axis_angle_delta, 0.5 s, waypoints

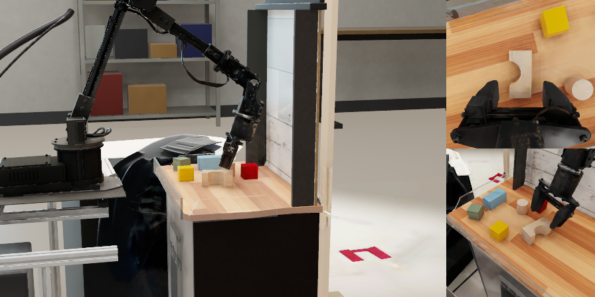R 293 -18 56, -30 8 -95, 28 96 -1, 55. Camera -47 -1340 357, 24 95 -20, 97 -24 -1

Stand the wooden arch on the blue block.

position: 0.2 -0.1 -3.2; rotation: 0.55 0.64 -0.53 1.3; gripper: 5.6
